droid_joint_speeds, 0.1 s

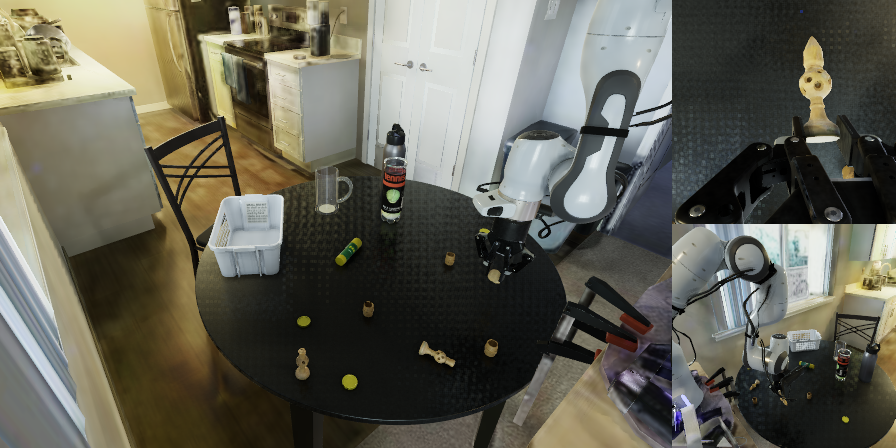R joints -24 50 2 -134 -52 183 -67, 399 -71 112, -2 6 -100, -99 -14 1, 30. Camera 90 678 722, 65 -52 -55, -63 -78 1

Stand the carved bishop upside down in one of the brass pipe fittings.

[-1.06, 0.18, 0.86, -0.07, 0.15, -0.60, -0.92, 1.00]
